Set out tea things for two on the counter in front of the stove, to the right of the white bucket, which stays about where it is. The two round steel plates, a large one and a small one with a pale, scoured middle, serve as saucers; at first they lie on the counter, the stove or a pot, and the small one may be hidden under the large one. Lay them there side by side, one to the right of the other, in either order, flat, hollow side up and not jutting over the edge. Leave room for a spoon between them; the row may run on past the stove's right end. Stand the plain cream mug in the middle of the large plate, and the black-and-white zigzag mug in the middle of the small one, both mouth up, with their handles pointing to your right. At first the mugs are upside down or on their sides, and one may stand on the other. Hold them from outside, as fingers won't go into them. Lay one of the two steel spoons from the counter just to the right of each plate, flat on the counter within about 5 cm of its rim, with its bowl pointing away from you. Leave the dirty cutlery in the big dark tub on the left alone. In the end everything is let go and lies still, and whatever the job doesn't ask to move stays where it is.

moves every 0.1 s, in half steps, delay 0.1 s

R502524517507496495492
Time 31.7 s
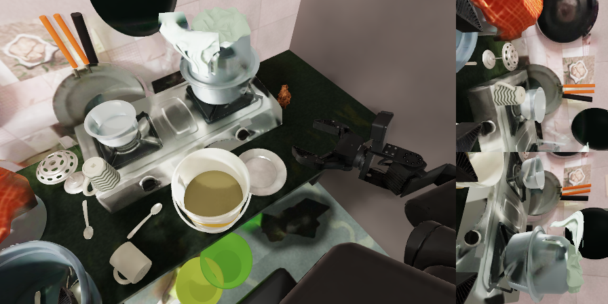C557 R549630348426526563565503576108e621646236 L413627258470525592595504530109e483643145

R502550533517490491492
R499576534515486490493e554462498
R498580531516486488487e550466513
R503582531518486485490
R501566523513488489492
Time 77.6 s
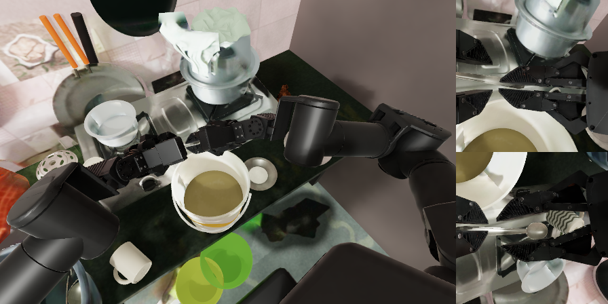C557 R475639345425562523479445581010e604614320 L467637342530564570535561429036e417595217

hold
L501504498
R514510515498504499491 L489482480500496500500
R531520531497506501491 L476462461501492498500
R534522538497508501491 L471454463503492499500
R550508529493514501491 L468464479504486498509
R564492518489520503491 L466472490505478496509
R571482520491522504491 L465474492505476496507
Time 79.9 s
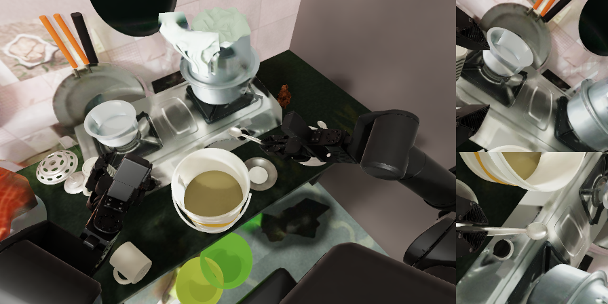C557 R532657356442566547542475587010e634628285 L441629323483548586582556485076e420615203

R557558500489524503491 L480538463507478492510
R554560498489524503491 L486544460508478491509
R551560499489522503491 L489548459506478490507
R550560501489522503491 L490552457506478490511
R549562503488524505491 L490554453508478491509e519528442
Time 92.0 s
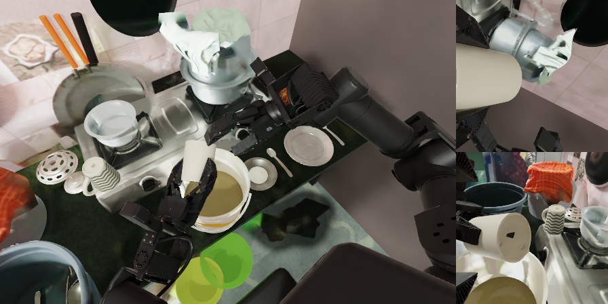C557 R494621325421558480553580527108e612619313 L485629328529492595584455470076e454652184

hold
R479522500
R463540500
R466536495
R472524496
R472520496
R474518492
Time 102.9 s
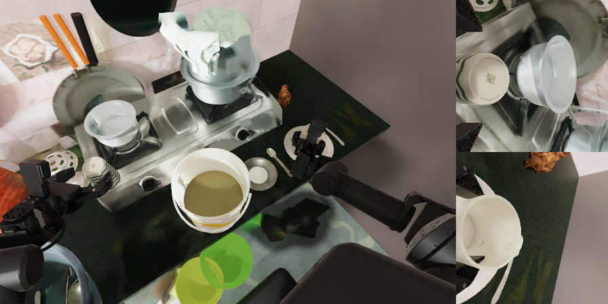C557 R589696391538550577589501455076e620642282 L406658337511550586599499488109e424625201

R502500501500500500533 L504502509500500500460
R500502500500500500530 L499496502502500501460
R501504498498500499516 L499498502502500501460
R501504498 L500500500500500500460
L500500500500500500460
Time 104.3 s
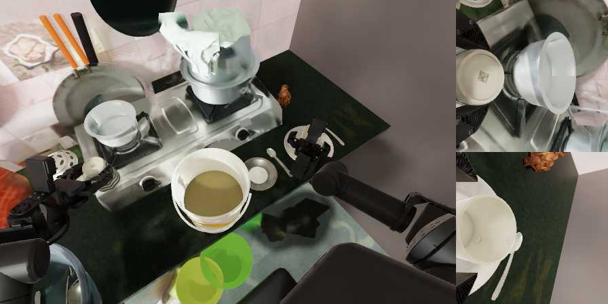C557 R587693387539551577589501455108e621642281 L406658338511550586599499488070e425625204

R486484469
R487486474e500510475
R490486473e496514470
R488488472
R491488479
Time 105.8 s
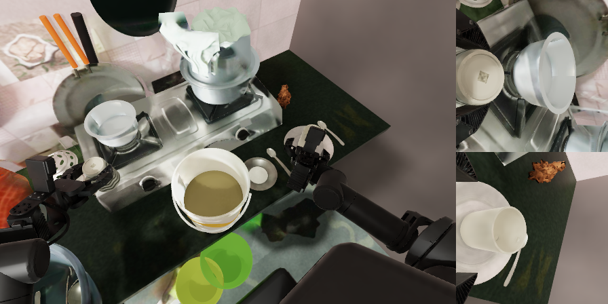C557 R582686376539551577589500455108e620647270 L406658338511550586599499488070e425625204

hold
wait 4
R464474491502490513500 L500470500
R428450482502478524500 L500440500
R426444481501478526500 L504428505504498493490
R441452483500482521500e498506478 L507432508508496486490
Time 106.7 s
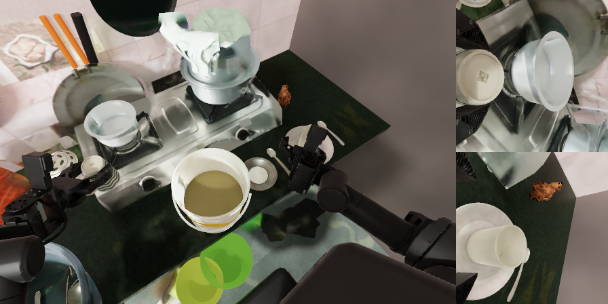C557 R571679373523554581593513465108e621647268 L407651338512551585599497488070e424624204

R444456485501484519500e491512476 L514450508508498482490
R443458484500484521500 L520460509510498478490
R442456485500484521500 L520470509511496476490
R444456485500484521500 L520478509508496477490
R443456486500484521500e493506492 L521478507507498476490
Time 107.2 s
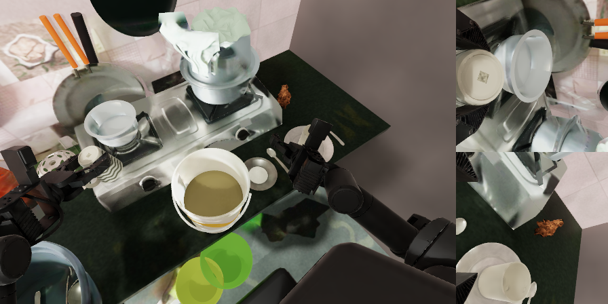C557 R556668369500557582593530479108e621647265 L412644339518543589597479490070e425625206

R443456486501484519500e489508491 L520474509509496475490
R442454485502484522500 L518476508509496475490
R441452487502484522500 L521478507509498475490
R442454485503484520500 L519476506509496475490
R441454487503484520500 L519476506508496474490e524526511
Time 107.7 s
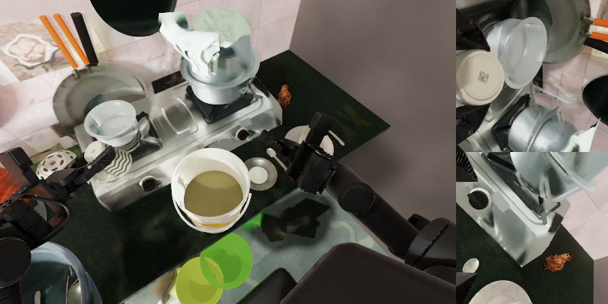C557 R541658365478554581589546493108e619648265 L417639341523532592591459491070e429629207

R442456485500484521500 L521476507508498474490e524526514
R441452487500484521500 L520472509510496474490
R442452488502484522500 L518476508509496475490
R441452487502484522500 L521476507509496475490
R442454485500484521500 L521474507509496475490
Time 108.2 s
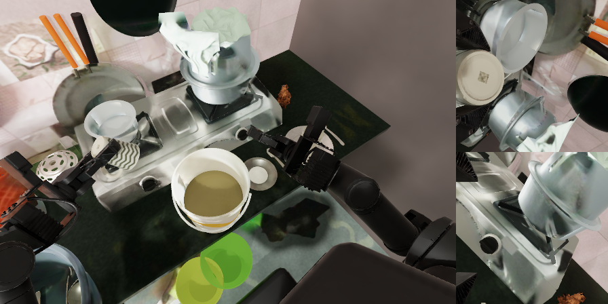C557 R528648361459549577580560504108e617649267 L422636343526523594581443491070e434635210

R442452485501484519500 L522476506509498475490
R440452484503484520500e472512509 L522476506509498475490
R438452483502482522500e470514508 L519476506508496474490
R440454484500484521500 L519476506508496474490
R444454489500486521500 L520474505510496474490
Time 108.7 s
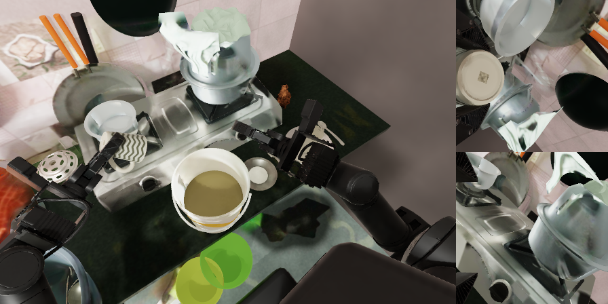C557 R513637357440540570567573515108e612651270 L428631345527511596567427489070e440640212

R439454486500484521500 L520474505510496474490
R441456487500484521500 L519476506509498475490
R440456484500482521500 L519474506509498475490
R440456484500482521500 L518474505509496475490
R442456485501484519500 L519476506509496475490e520516493
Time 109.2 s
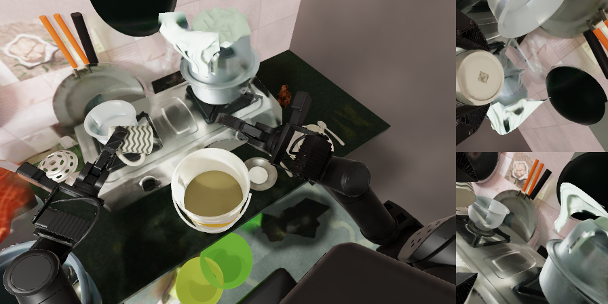C557 R497625352423526558547585524108e605652275 L434627346526498597549414486070e449646213

R440456484500484521500 L519474506510496474490e515512490
R438456483500482521500 L522480506507496476490
R440458484500484521500 L523482504507498476490
R440456484500484521500 L523474504509498475490
R438456483500482521500 L518476505510496474490e516512488
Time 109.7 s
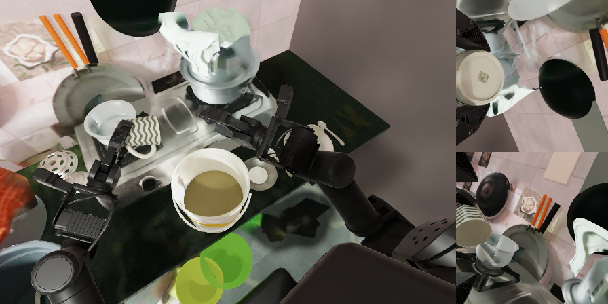C557 R482614348412511547527591530108e598653279 L439622348521487597530406481070e455649213

R443456486501484519500 L520476505509496475490e507508483
R465474492500490512500e491492525 L517492503502500488490
R486490497e508492518 L521484503506500481490
L524470507511496469490
L523480504508498477490e510508490
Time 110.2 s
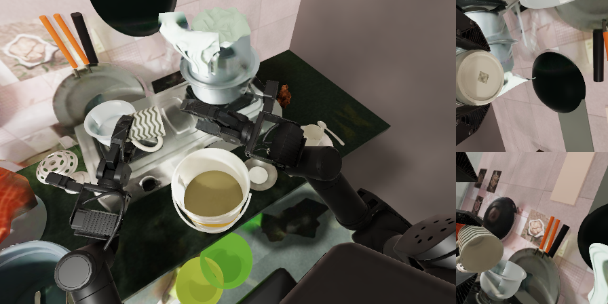C557 R475609346408503540517593532108e594652283 L443618350514478596510403476070e459652212

L518482501507498479490e495504484
L517484503506496481490
L529480505507500479490
L517486503505500487490e497500494
Re509494508 L508486502504498489490e484498488
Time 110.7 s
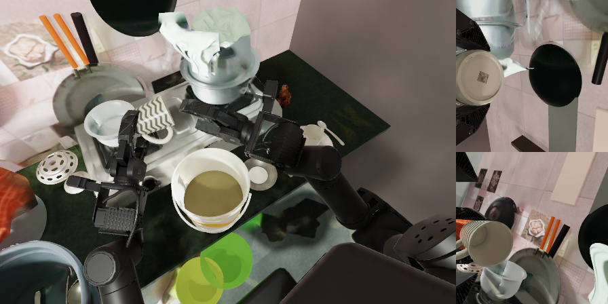C557 R475609346408503540517593532108e594652284 L447615351508471595494404471070e464654211

Re511494509 L511486501503500490490
L518480501506500490490
L511482501505498487490
L513486501505500487490e486496492
L511486501505500487490e474494490
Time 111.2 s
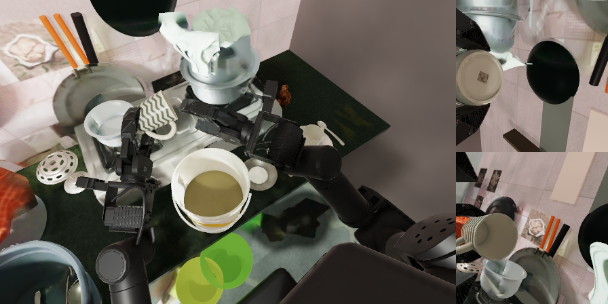C557 R475609347408503540517593532108e595651284 L449613351503468595485406469070e464654210

L509490500
L509488500
L499490497
L498490499
L498490499
L498490499
L499492497
L499492497
L498494499
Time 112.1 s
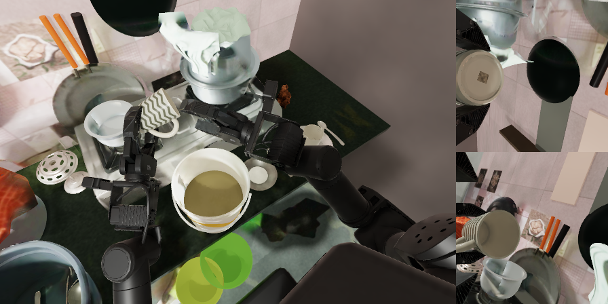C557 R475609346408503540517593532108e594651285 L451612352503467594483407468070e462653209

L498496499
L498496499
L498494499
L498494499
L498496499
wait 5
R474504513
R452506523498500499500
R456504521
R464500519
R467504518
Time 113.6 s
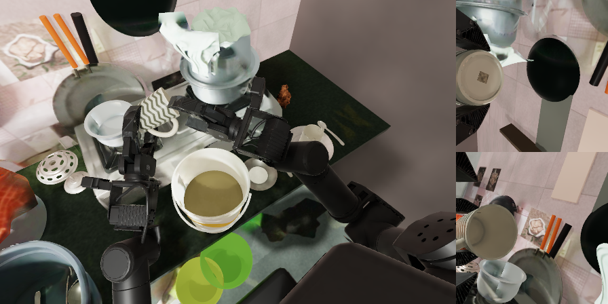C557 R467609350408503539517593532108e589651288 L450611352503467594483407468070e462653209

R469504514
R478502510e493490521
R483500509e497488521
R484504507
R484504507
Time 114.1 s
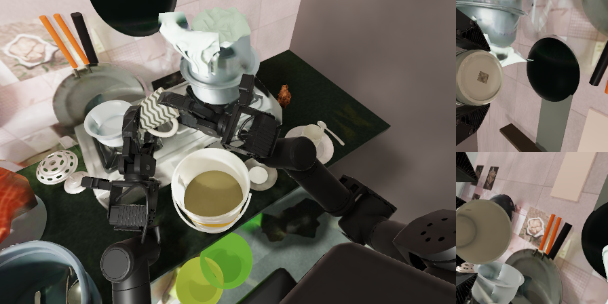C557 R462610352408503540517593531108e586649292 L450611352503467594483407468070e462653209

R486502508
R487502506
R487502506
R488502505e498490515
R494502503498500499460e502492513
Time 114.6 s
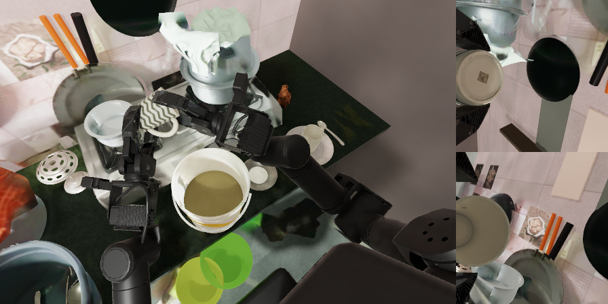C557 R458610354408503540517594531108e583648294 L450611352503467594483407468070e462653209

R497504501499500497460
R499504502501500498460
R499502502500500500460
R501504503500500500460
R501504503500500500460
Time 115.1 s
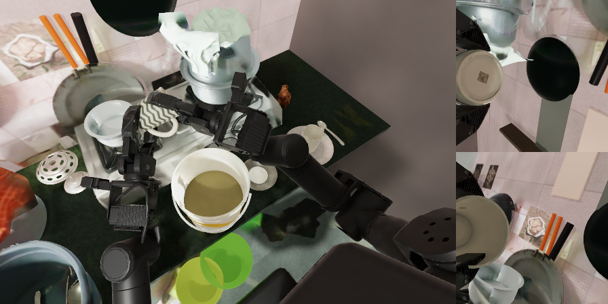C557 R458610354408504539517593531070e584647295 L450611352502466594483407467070e462653209

R499504502500500500460
R501504503498500499460
hold
hold
hold
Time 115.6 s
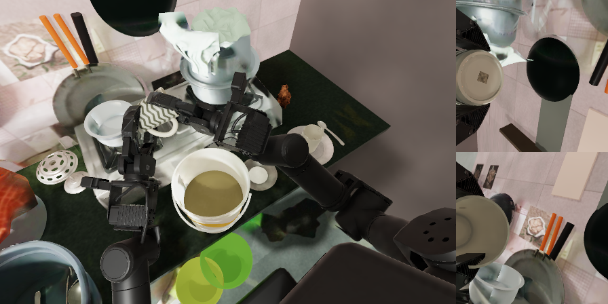C557 R458610354408504539517594531070e584647295 L450611352502467594483407468070e462653209

hold
L503500499500500500539
L503500499500500500539
L502500501500500500536
R501496498 L499506502498500499519
R499496497 L499506502498500499506
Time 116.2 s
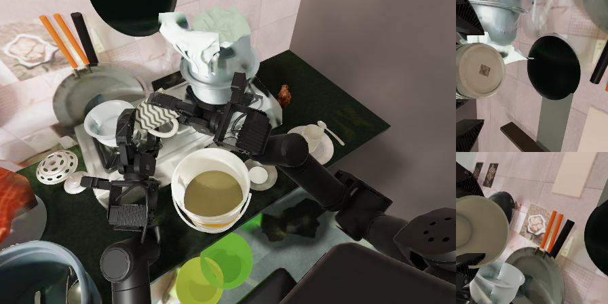C557 R458611354408505539518594530070e584647295 L451610351503466594483407467109e462653209

R499494497 L499508502
R499494497 L499508502
R499494497 L499508502
R499494497 L499506502
R499494497 L499506502
R503490523503500499490 L500516472
R507484548 L499526444
R512480555503500499490 L496532442
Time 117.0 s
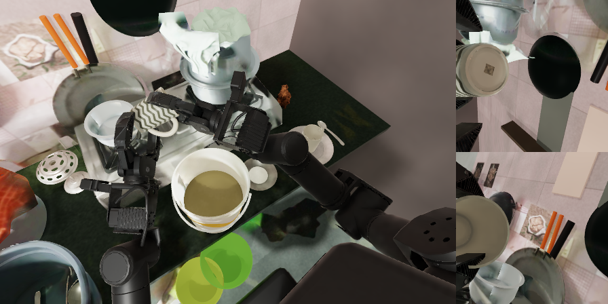C557 R458610358408505539518593531070e585646297 L451612346503466594482407467109e461654205

R536496539512494495490 L490528448494496510500e472496436
R557514525517486491490 L484526447492496518500e461490432
R564524529516488488490 L485524450491496520500
R565528528516488488490 L484526456490496522500
R566530517519486488490 L477526459489496524500
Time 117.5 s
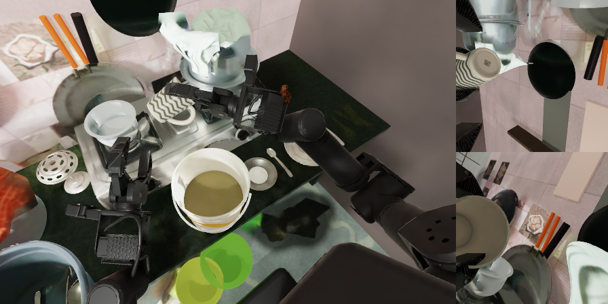C557 R469611363404506529519587545070e596638304 L448616334504471596496404471109e456653190

R564532520517490487490 L476524466490496522500
R563532519516488488490 L478526467489494524500
R566536517519484488490 L477530464488494525500
R563536522517488487490 L476528466488496521500
R563536519516490488490e537472503 L476530466487496523500
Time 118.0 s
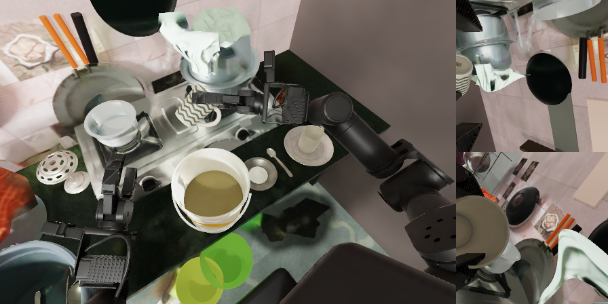C557 R484619366402512518521577561070e610630306 L442621325505480598517404479109e450648179

R563538515519486488490e537472500 L475534463488494525500
R557536516514488487490 L475532467490494522500e492484461
R556536515516488488490 L475532467490496522500
R559542510519486488490 L472534464488496525500
R554540510514488487490 L475532467489494524500
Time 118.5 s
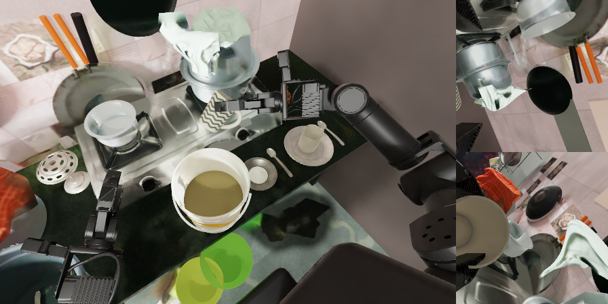C557 R498628368402520507518564575070e619622307 L436628317505490599538408489109e446643170

R552540509516488488490 L478532467490494522500
R554548506519484488490 L473536462488496525500
R547544506513488489490 L475530467490496522500
R546546503514488487490 L476528466490494522500e498480467
R550552501520484486490 L474532460490494526500
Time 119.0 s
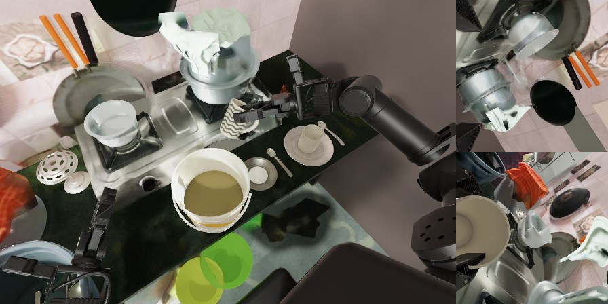C557 R509637369404528498513550586070e625616307 L430634309502498600556417497109e443636161

R540546502516488488490 L476528466490496522500
R538546498515488490490 L476526466490496522500
R543554492519484488490 L475526458487494527500
R537548496514488487490 L480524466488494521500
R533548491514488487490 L480520463490496522500
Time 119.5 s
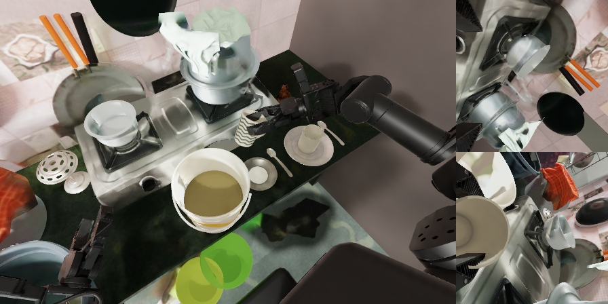C557 R518648368408538491506536593070e628613306 L425639301498506600571430506109e442630153

R535556488519484488490e508504491 L475520456489494528500
R529548489513488489490e505506491 L480516463491494520500e508478470
R522548485512488491490 L485514462489496519500
R523554481520482489490 L479510451487494527500
R522550482515486490490 L482508462490496522500
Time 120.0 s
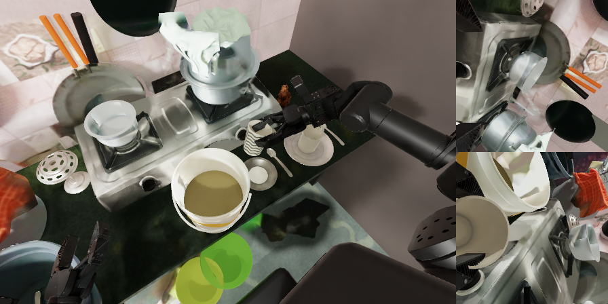C557 R524660364414548486496521598070e630613304 L420642292492513599584447514109e443624145

R517550478513488489490 L486504460491496520500
R518556473520486486490 L483498449488494525500
R513550473513488489490 L485498457489494519500
R509550468513486489490 L488494456489494519500
R506556465519484488490 L487486446488494525500
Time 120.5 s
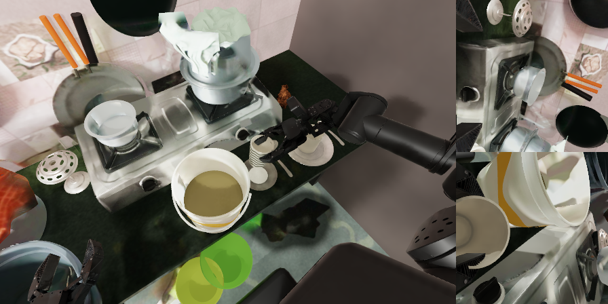C557 R528674358422560483484506598070e631613302 L416641281485520597592468521109e448616136

R502550464515486490490 L488486452490496522500
R504526481506494494490 L489480450491496520500
R502506497 L490470444491494525500e555484464
L491470447492494523500
R502500504 L494474458493496517500
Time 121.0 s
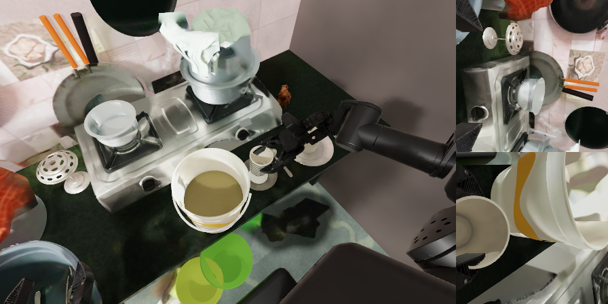C557 R528680353426565482477501597070e632613302 L414634268477523594596489527109e458611128

R502500504 L495476465493496512500
R502500504 L495480472494496510500
R502500504 L497484477495498509500
R502500504 L497488480496498507500
L498490483496498507500
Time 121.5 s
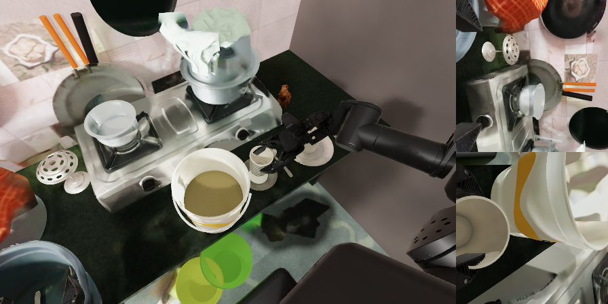C557 R528680353426565482478501597070e632613302 L413629262473525593596498529109e465608124

L498494487497498505500
L497494489
L498494487498498503500
L498494487497498505500
L499496490
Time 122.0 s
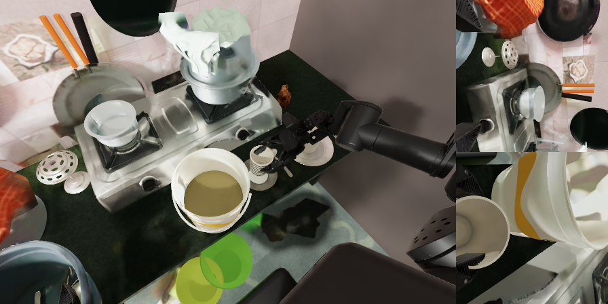C557 R528680353426565483478501598070e632613302 L413627259471525592596502529109e468607123

L497500494
L498502496
L498502496
L497502498
hold
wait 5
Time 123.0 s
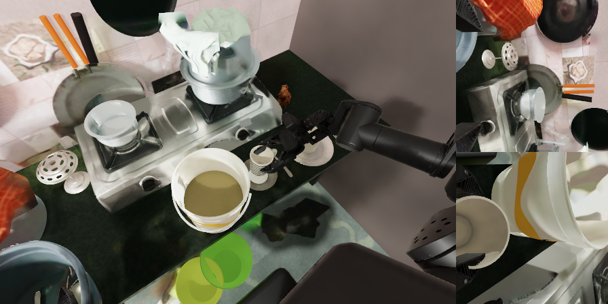C557 R528680353426565483478501598070e632613302 L413627258470525592595503530109e469607122

hold
R502522501
R502542501503500499490
R501548494
R498540495
R499530497
R498522495
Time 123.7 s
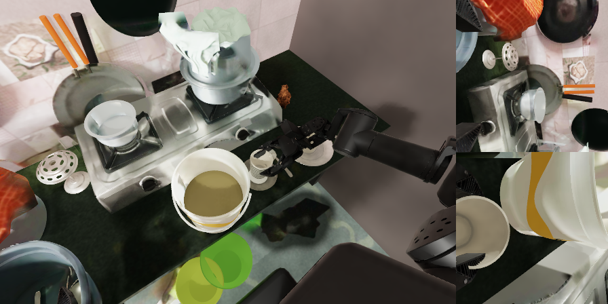C557 R529689354426565484478500598070e630617301 L413627258470526592595503530109e469606122

R498512496
R498506496
R498500496500500500539
R498500496500500500539
R498502495500498500536
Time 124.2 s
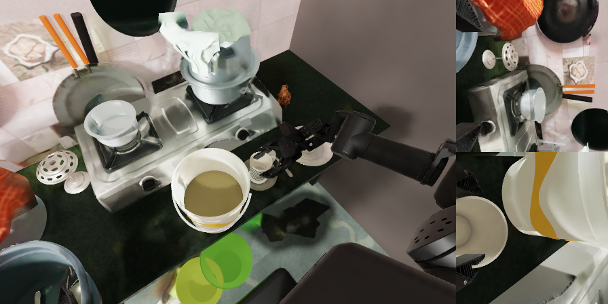C557 R528689354426565484479499598088e629619301 L413627258470526592595503530109e469606122

R501506494499498497520
R501506494499500497506
R501506494
R501506494
R503508495
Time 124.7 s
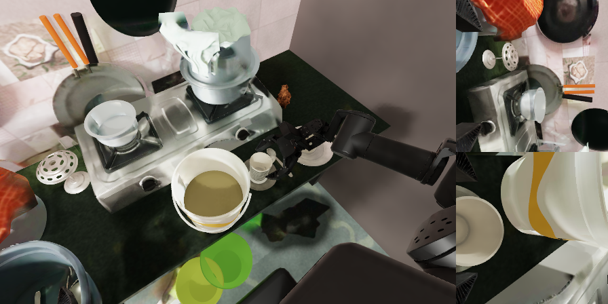C557 R528689354426566485479499598108e630617301 L413627258470526592595503530109e469606122

R503508495
R501506494
R501506494
R501506494
R528482500
R554460506
R569446512
R569446505
R560434495
R549428491497494498500e511362525
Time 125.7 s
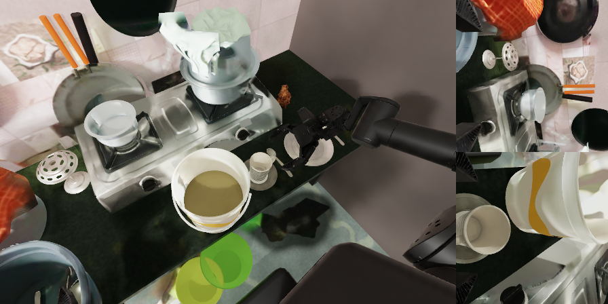C557 R541673357424564485480499598108e637600301 L413627258470526592595503530109e469606122

R533464482498496495500e520472481
R535460483501502494500
R525420475e553608403
R524442486e552646405
R506472485e546684416
